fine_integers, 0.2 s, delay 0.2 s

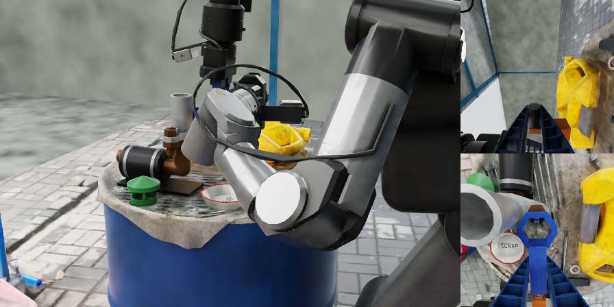R 414 -52 175, 8 2 -100, 16 -99 0, 22. L 315 -65 210, 6 -100 0, 0 0 -100, 15. Camera -121 973 430, 42 -86 -29, -90 -44 0
41433,-5243,17481,-31186,-2536,-1253,2199,31522,-6483,21013,-718,21917,-21934,1520

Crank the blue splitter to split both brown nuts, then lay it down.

43387,-5049,17381,-31082,-2242,-1248,0,33410,-6550,20787,-593,21990,-21887,0
